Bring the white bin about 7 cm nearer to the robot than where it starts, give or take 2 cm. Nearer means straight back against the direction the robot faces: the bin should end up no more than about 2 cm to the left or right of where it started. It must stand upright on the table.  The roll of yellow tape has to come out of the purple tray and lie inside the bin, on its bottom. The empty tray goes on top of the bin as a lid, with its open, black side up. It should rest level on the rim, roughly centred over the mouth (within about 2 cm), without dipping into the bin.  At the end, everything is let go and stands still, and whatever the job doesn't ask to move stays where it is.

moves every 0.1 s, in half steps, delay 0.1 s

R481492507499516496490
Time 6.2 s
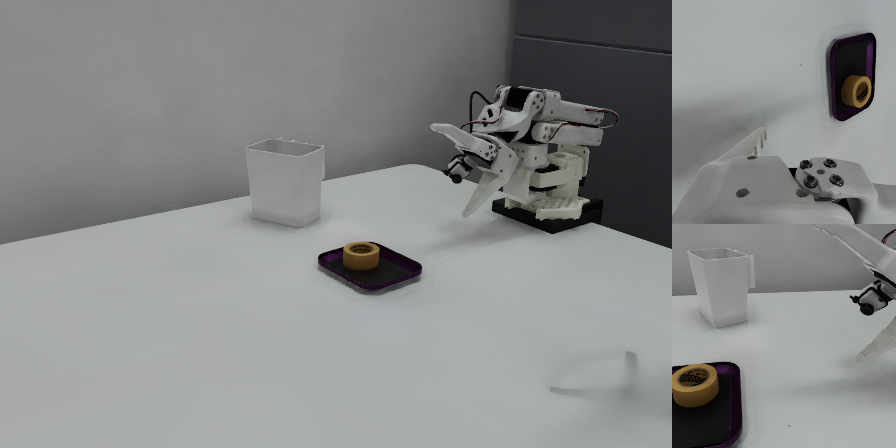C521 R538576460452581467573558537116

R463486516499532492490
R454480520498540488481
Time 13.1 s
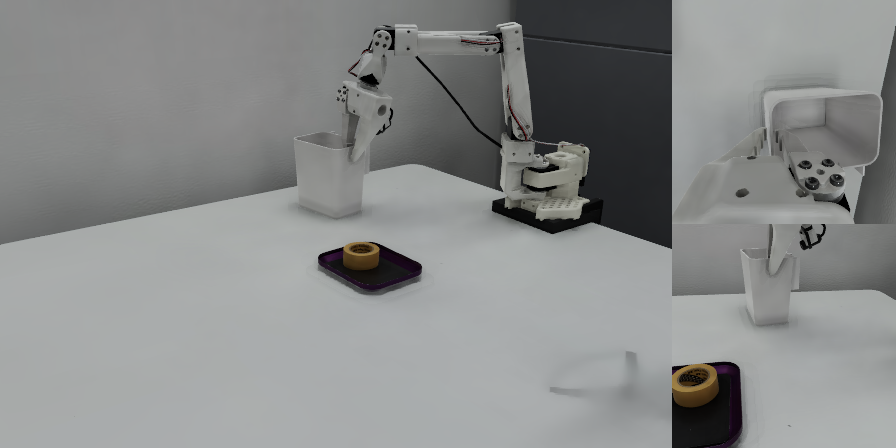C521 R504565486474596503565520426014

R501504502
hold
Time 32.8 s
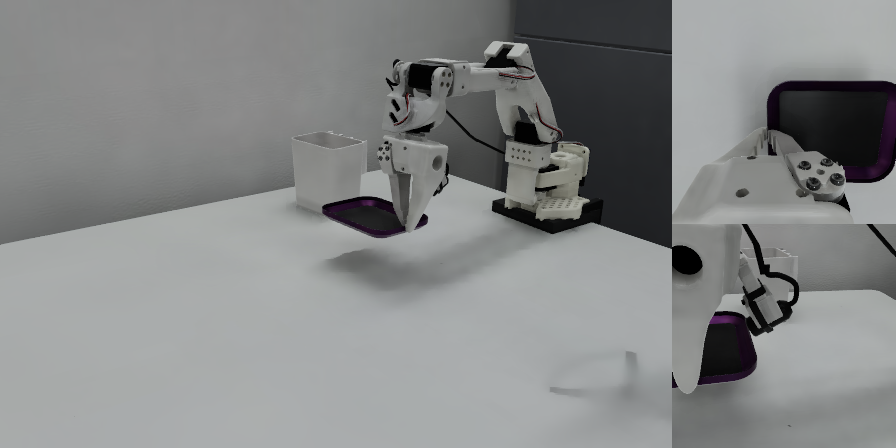C521 R517569436486598488566500425002

R479438581501492515499
R481440584504494516499
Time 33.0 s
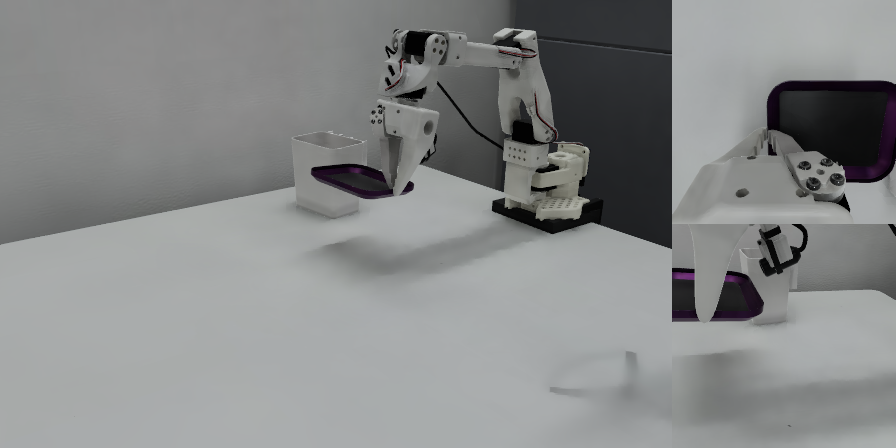C521 R514562444480597487569504428002

R480458578504498511499
R482476571507502508499
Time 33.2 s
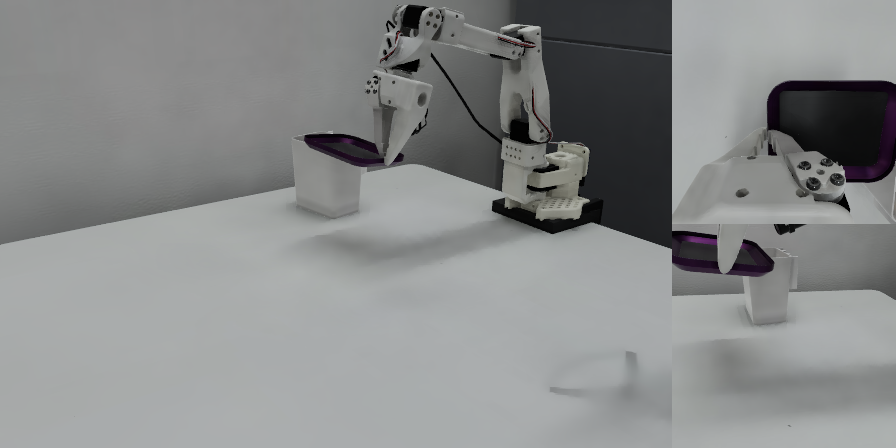C521 R512556452475596488570509429002

R485484568508502505499
R486488570508504505499
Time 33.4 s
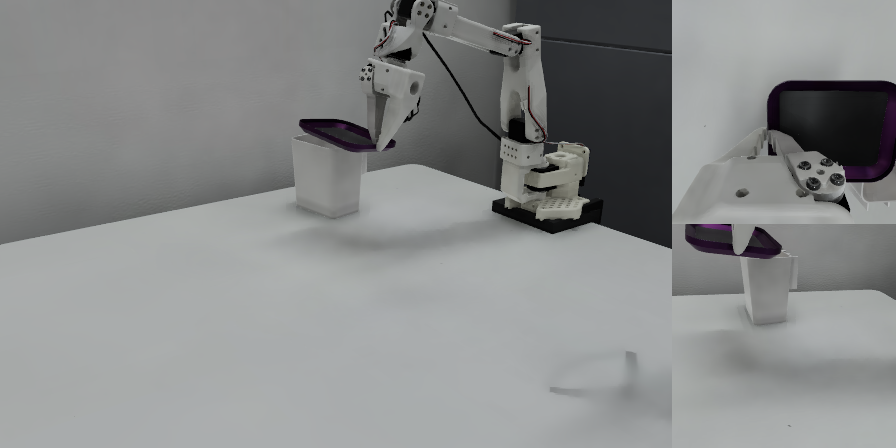C521 R510554460473596490570513429002

R484498570508504503499
R484500570510504503499
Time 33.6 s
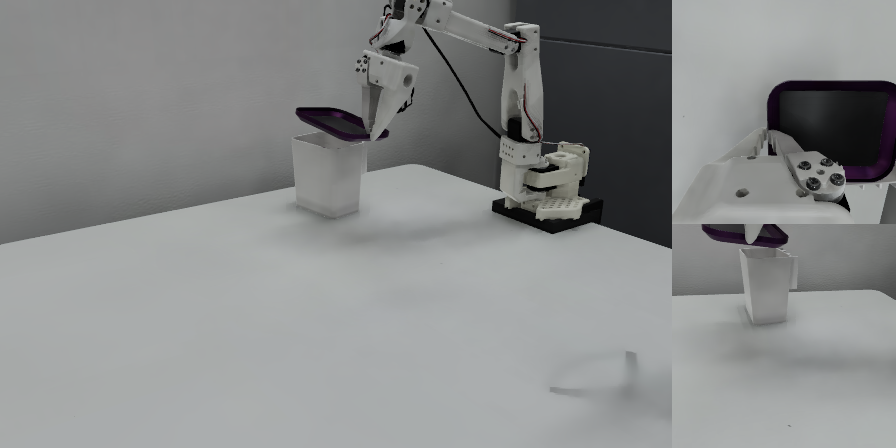C521 R508553467471596494569516429002

R484504570509506501499
R485510572509506496499
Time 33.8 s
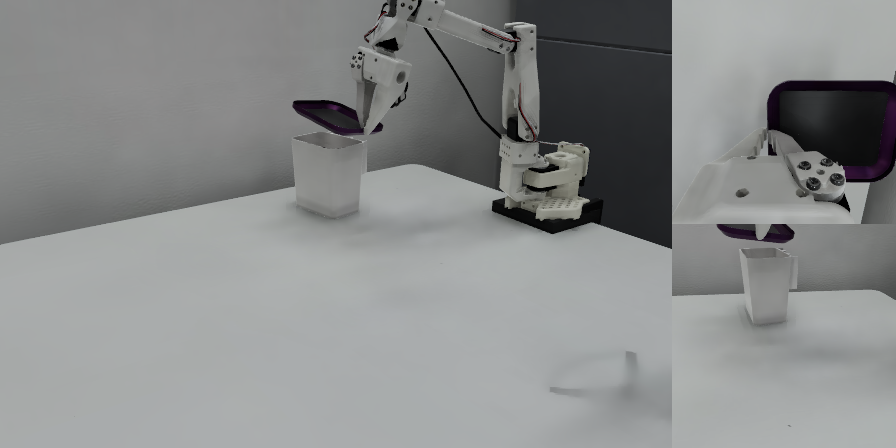C521 R507553474471596497567519429002

R484512566509504496499
R491524538505504490499
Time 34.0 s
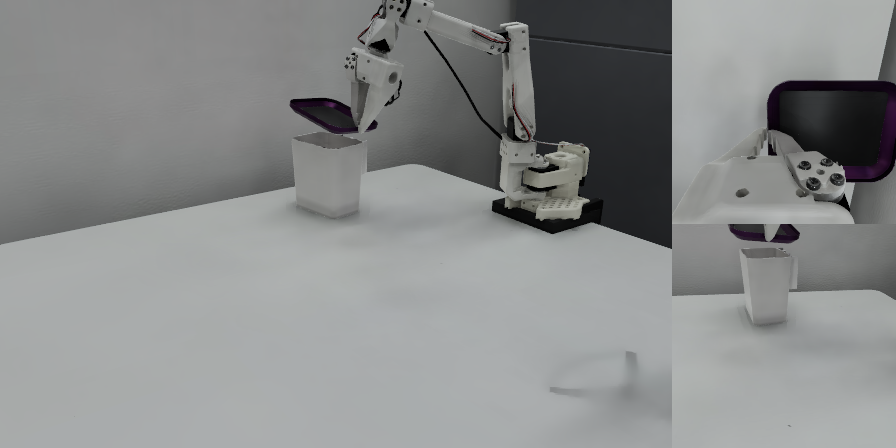C521 R505554481472596501566520428002

R497538516501502480499
R500534506500498483499
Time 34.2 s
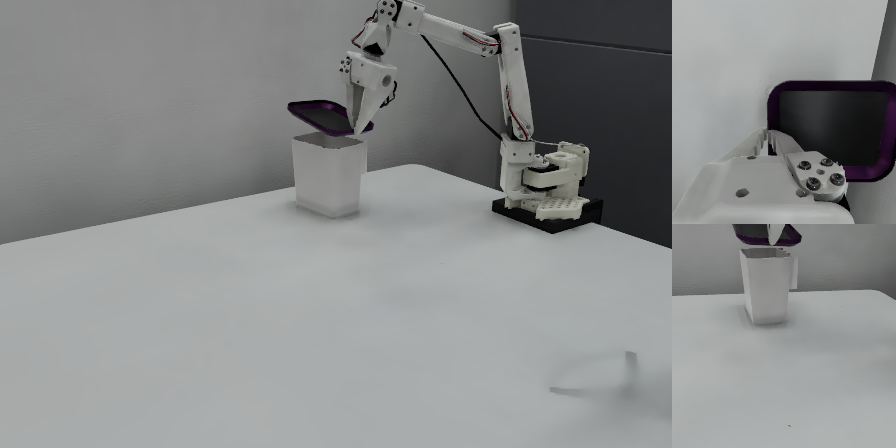C521 R505557484476597502566518427002

R500526506501500491499
R500514504501500497519
